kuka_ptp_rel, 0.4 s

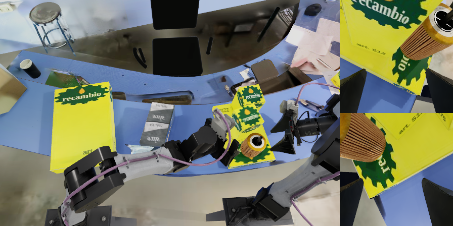R joints -43 113 74 -90 -43 -116, 226 -395 69, 13 81 -57, 87 -37 -33, 87. L joints -67 119 74 22 0 -20, 214 -223 87, 36 -85 -39, -81 -49 32, 87. Camera -25 -16 852, 44 -1 -90, -6 -100 -2

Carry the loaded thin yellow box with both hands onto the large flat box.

R: PTP_REL {A1 -0.18, A2 2.08, A3 -2.74, A4 5.43, A5 0.47, A6 0.23}
L: PTP_REL {A1 -0.01, A2 3.08, A3 -1.51, A4 3.80, A5 -0.17, A6 0.26}
